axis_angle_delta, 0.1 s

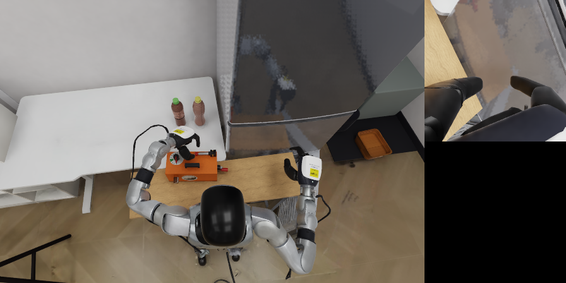R 283 -313 221, 77 38 -51, 63 -35 69, 39, tips -19 97 189, -20 149 198, -18 101 111, -37 101 107, -57 105 101. L 349 98 156, -22 -47 -86, 92 -40 -2, 45, tips 10 92 193, 11 153 198, 12 102 112, 31 108 109, 50 113 101. Camera -112 24 1120, 46 -1 -89, -3 -100 -1

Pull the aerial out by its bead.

right gripper: 4.6; index: 0.0 0.0 0.0; middle: 0.0 0.0 0.0; ring: 0.0 0.0 0.0
left position: 0.1 0.1 0.1; rotation: -0.62 -0.64 0.46 0.5; gripper: 5.3; thumb: 0.0 0.0 0.0; index: 0.0 -0.1 0.0; middle: 0.0 0.0 0.0; ring: 0.0 0.0 0.0
